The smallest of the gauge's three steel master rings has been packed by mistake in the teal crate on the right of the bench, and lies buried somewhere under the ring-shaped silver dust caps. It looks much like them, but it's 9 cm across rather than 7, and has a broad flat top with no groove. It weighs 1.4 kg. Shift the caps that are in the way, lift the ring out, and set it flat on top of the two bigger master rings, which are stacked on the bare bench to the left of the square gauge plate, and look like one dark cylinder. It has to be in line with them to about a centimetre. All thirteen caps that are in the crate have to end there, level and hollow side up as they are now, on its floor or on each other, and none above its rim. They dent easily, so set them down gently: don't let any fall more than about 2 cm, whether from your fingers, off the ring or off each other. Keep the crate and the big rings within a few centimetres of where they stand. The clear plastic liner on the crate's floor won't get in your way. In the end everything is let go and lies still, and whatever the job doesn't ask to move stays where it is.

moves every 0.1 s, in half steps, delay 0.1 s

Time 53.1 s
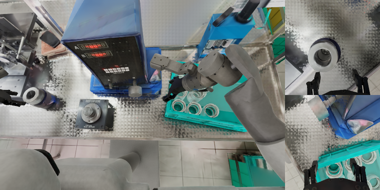C570 R512634300464591518545500589071e577583221 L339642298516597520577500436072e321587209

hold
hold
hold
hold
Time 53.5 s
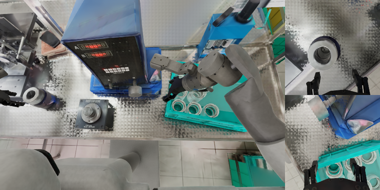C570 R512634300464591518545500589071e577583221 L339642298515597518577500436072e321585208

hold
hold
hold
hold
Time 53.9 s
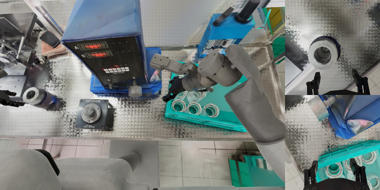C570 R512634300464591518545500589071e577583221 L339642298515597518577500436072e321585208

hold
hold
hold
hold
